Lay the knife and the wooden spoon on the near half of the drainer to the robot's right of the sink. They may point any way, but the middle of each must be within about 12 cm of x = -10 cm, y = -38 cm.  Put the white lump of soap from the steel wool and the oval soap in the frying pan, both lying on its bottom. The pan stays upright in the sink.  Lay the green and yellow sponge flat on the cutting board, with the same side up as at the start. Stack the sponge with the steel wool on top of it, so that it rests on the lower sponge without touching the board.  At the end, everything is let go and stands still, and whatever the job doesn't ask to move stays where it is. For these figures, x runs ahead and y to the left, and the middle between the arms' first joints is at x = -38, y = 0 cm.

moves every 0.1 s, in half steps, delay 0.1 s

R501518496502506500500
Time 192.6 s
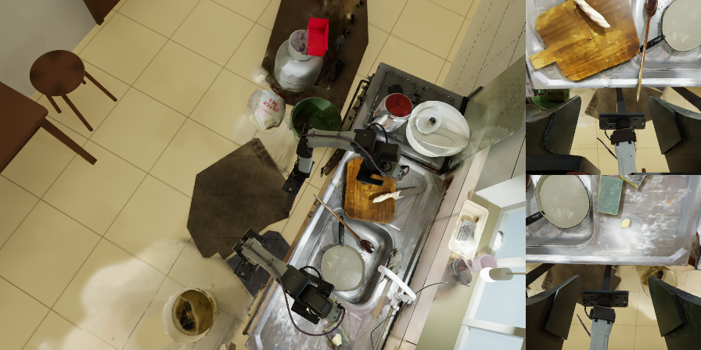C572 R544825242541588477450500413087 L610825359541588474450498414087

R504538493503514503500
R505562487505522503471
R506566481504530501471
R507564475500536498481
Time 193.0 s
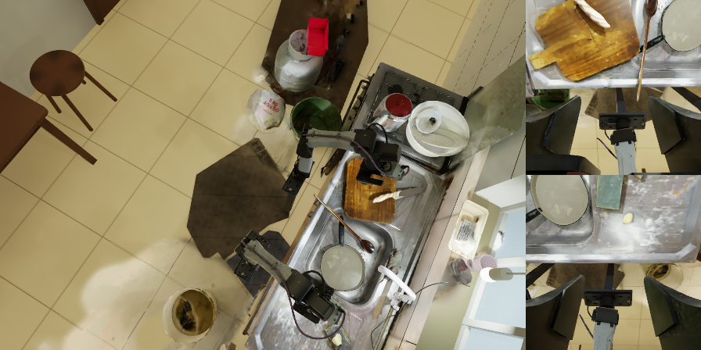C572 R544834242536591480446503416068 L610825359541588474450498414087

R510560473497538495500
R512560472497540495500
R510560472497540495500
R513562470497542495500
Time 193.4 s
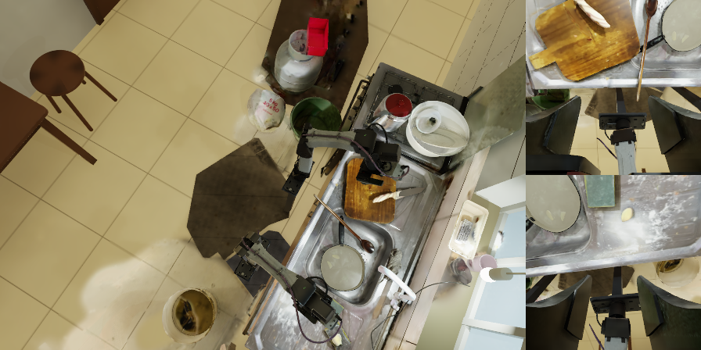C572 R545848239529593479434504425058 L610825359541588474450498414087

R511564470497542497500
R511568468498542498500
R513572466500540500500
R513580466502540502500
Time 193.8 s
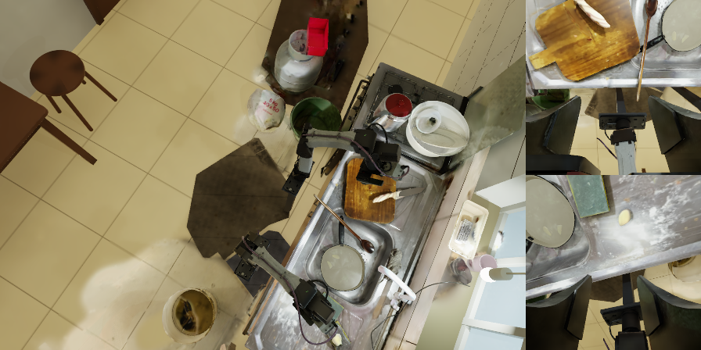C572 R546859237524594476422504438058 L610825359541588474450498414087

R511584466503542503500
R507584467503542503500
R508582465502544502500
R506584464501542504500
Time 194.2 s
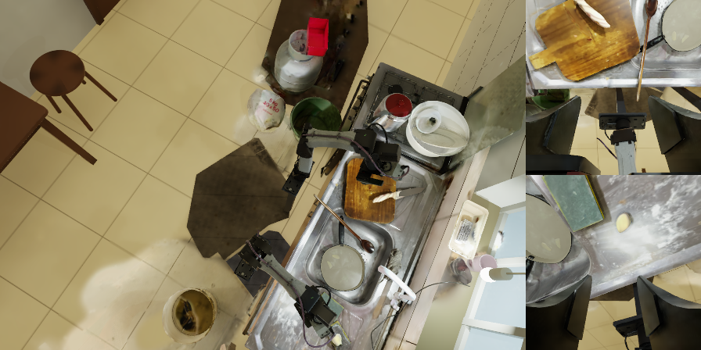C572 R547872234518595476412504452058 L610825359541588474450498414087

R505582466503542505500
R502560474501532504500
R499550475500530502500
R498544479500526502500
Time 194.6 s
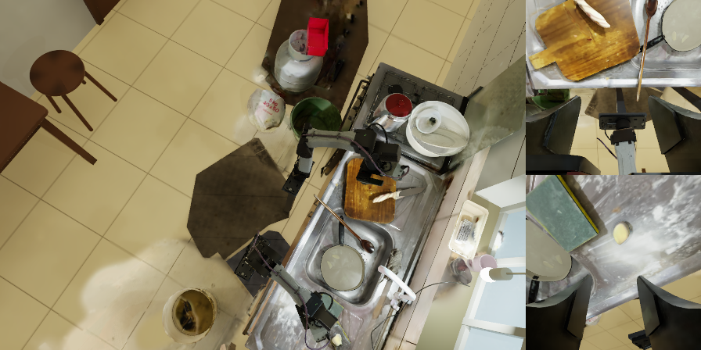C572 R549884230512596476406503467058 L610825359541588474450498414087

R496548481501526504500
R493548484503524507500
R490534490501518506500
R488528491501516506500
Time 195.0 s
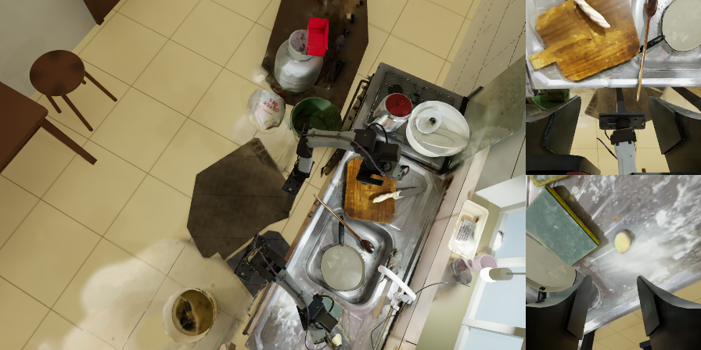C572 R550889228510597476403504475058 L610825359541588474450498414087

R488526491501514506500
R485530493503514507500
R485532493503514507500
R483530492503514507500
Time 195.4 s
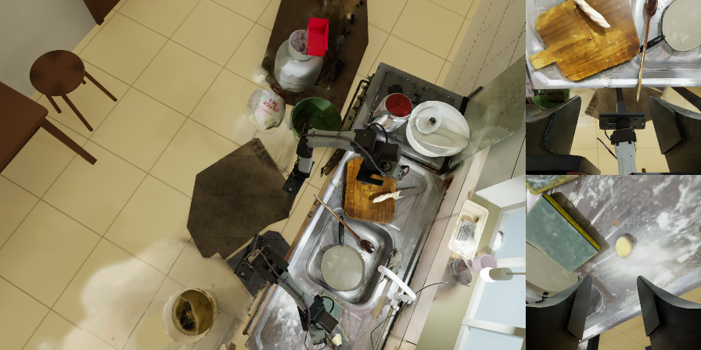C572 R551892228509597476402504479058 L610825359541588474450498414087

R485530493503514507500
R485524495502512509500
R484520499502510509500
R484514499500508508500
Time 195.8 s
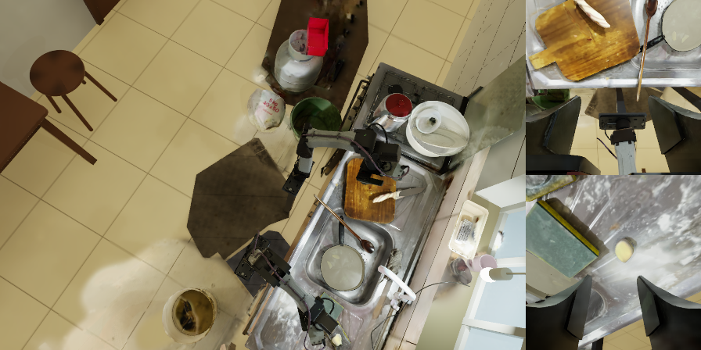C572 R551895227508597477402504483058 L610825359541588474450498414087

R484512499501508506500
R484512499501506506500
R484512501501506506500
R484510501501504506500
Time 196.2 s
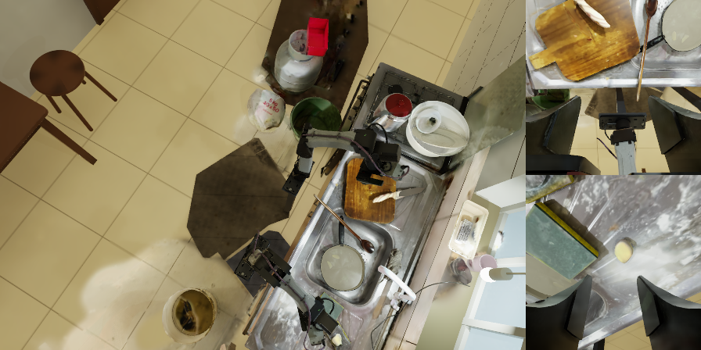C572 R551895227507597476401503484058 L610825359541588474450498414087

R488508499501504504500
R492504500
R496502501
hold
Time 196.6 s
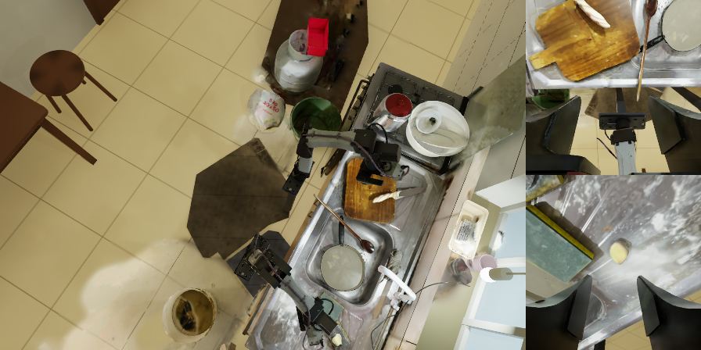C572 R549896226505597476401501486058 L610825359541588474450498414087

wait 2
R498510500502492502494
R497520495500484502494
R495540493500478502493
R498548491500474500500
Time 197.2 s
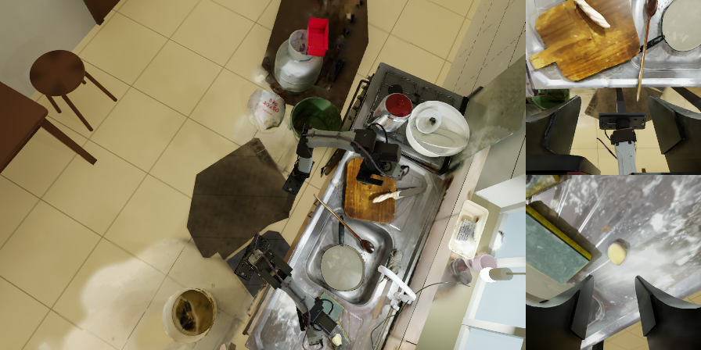C572 R548898227504597477401500484052 L610825359541588474450498414087

R504546489498474498500
R511536488497480493500
R517528489498486491500
R518522492498490491500
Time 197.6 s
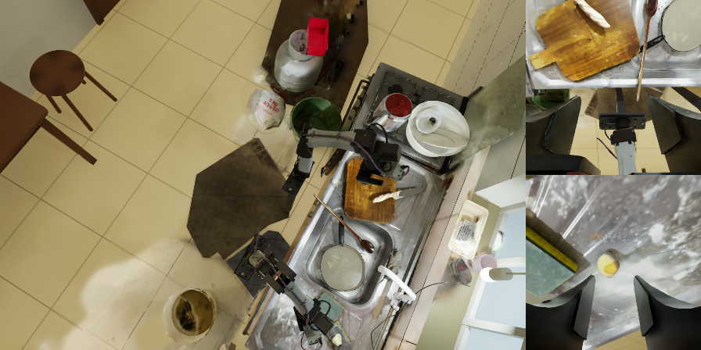C572 R546906226503597478403497477050 L610825359541588474450498414087

R517520496500490492500
R517514498500492492500
R515512499500492492500
R515514499501492494500
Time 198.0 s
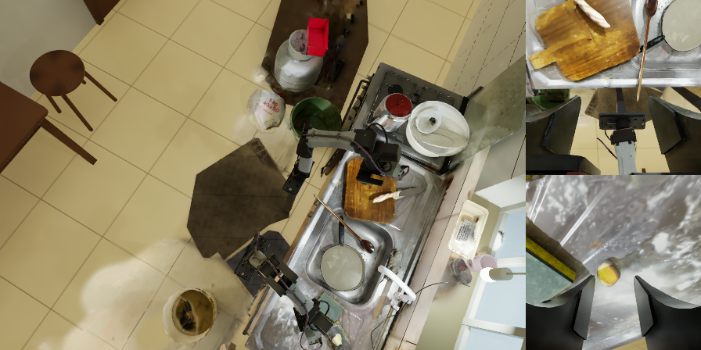C572 R546909225504597476403498476050 L610825359541588474450498414087

R514516501501492494500
R514514501501494494500
R514506501501494494500
R514502501501494494500
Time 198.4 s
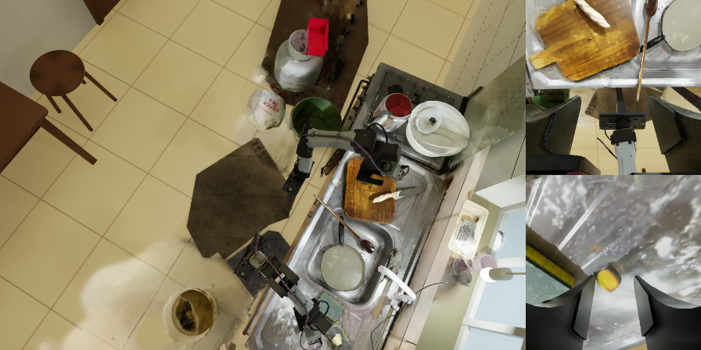C572 R546911225504597476403498476050 L610825359541588474450498414087

R514502501501494494500
R514502501501494494500
R514502501501494494500
R514502501501494494500
R514502501501494494500
R514502501501494494500
R514502501501494494494
R514502501501494494494
R514502501502494492488
R514502501501494494488
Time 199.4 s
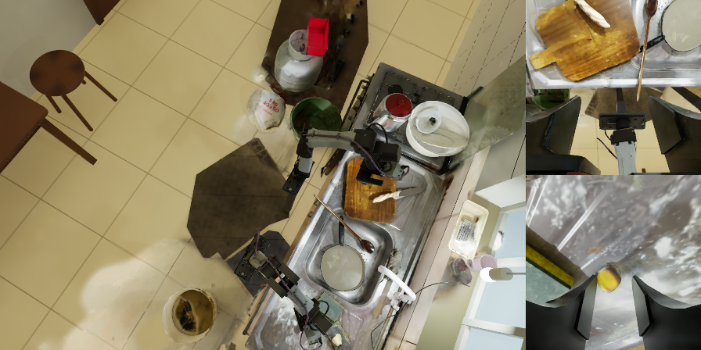C572 R546911225503597476403497475044 L610825359541588474450498414087

R514502501501494494488
R514502501501496494488
R514502501501496494488
R514502501502498492488
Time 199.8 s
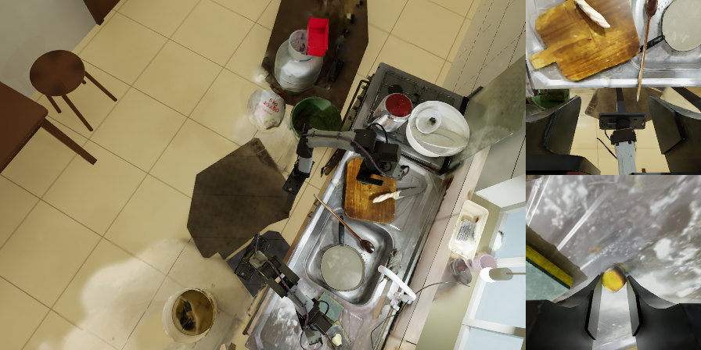C572 R546911225504597476404497473031 L610825359541588474450498414087

R514502501502498492494
R514502503501498494494
R514502503501498494494
R514502501501498494504
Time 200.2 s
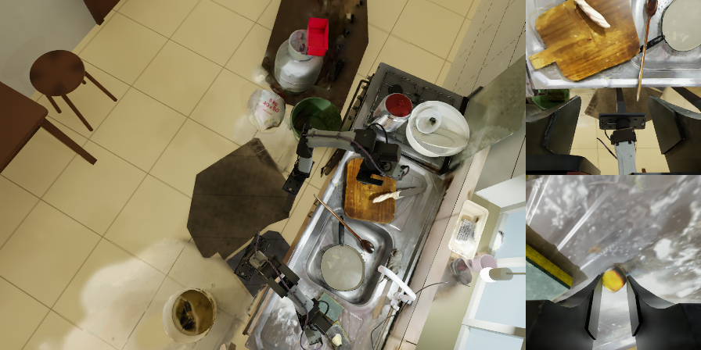C572 R546911225504597476404497473031 L610825359541588474450498414087

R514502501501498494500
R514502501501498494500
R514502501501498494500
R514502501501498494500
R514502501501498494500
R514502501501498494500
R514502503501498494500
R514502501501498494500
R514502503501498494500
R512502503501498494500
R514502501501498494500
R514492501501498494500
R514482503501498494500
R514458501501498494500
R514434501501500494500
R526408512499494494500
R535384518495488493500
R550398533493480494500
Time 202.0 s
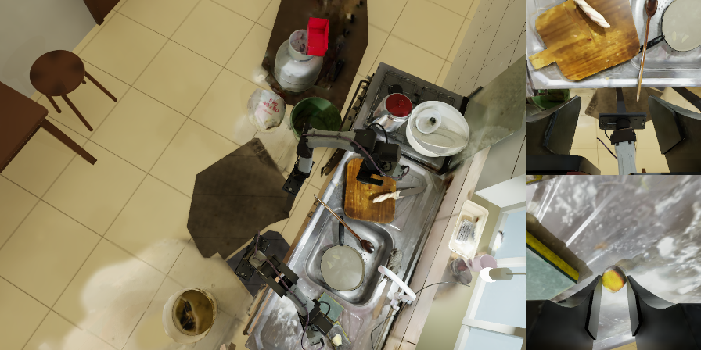C572 R548907225506597477404500472031 L610825359541588474450498414087

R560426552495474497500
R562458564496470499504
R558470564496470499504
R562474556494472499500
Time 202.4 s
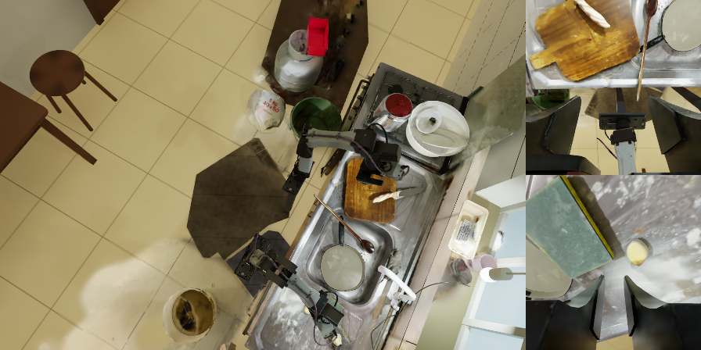C572 R558900233513596476409502459023 L610825359541588474450498414087

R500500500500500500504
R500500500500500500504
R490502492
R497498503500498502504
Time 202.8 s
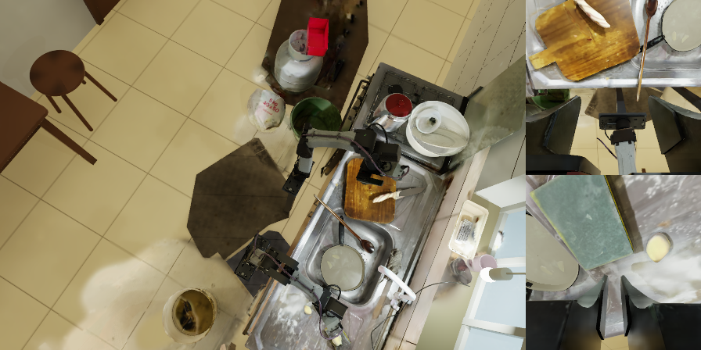C572 R562901236515596478411503454015 L610825359541588474450498414087

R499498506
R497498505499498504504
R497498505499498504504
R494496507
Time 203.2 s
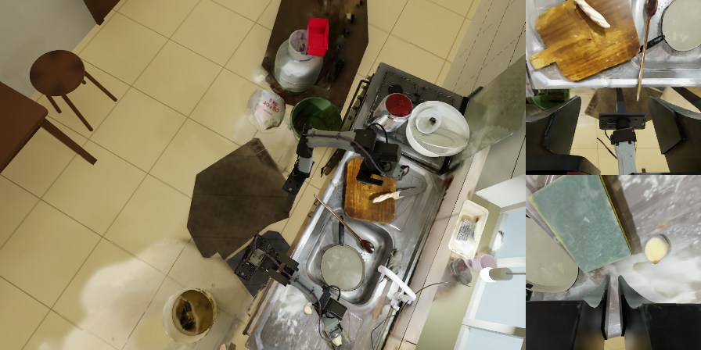C572 R562901236515596478411503454008 L610825359541588474450498414087

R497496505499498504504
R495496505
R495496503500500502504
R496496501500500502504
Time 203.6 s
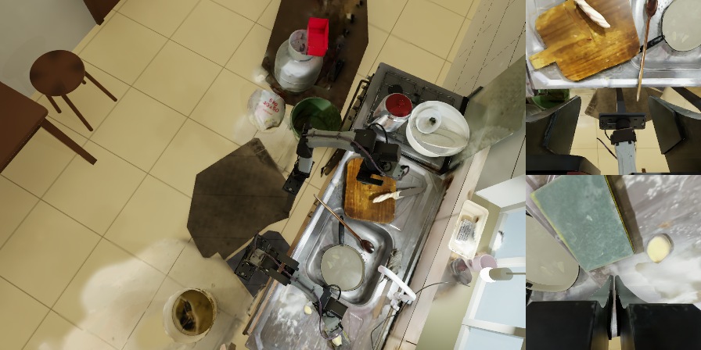C572 R562901237515596478412503453001 L610825359541588474450498414087

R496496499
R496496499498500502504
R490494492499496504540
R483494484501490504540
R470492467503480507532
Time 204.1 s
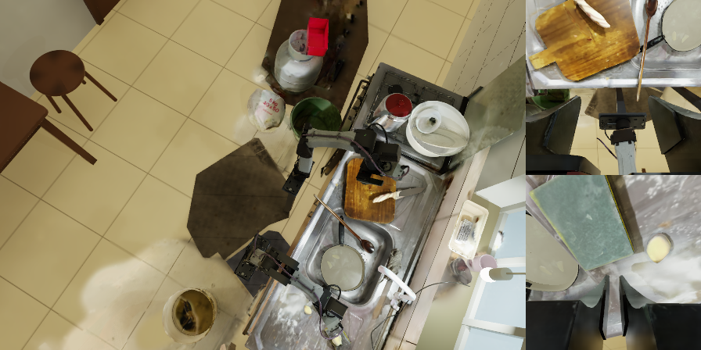C572 R562901237515596478412503452026 L610825359541588474450498414087

R467490456505474507505
R472490457505478505500
R483490464505478503500
R487494473505478503500
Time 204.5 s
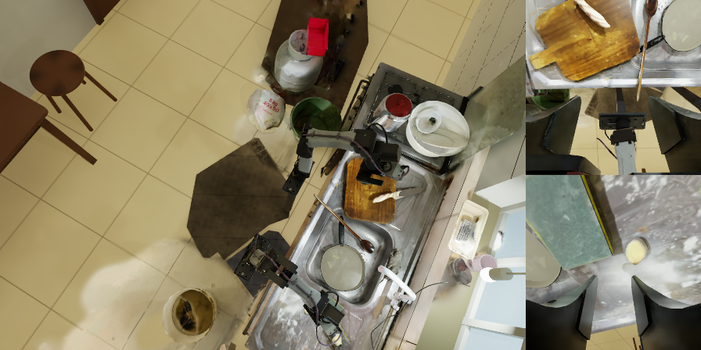C572 R556900232512597480417499444043 L610825359541588474450498414087

R487496473505480503500
R487494473505484503500
R491494476506486501500
R492494478506488501500
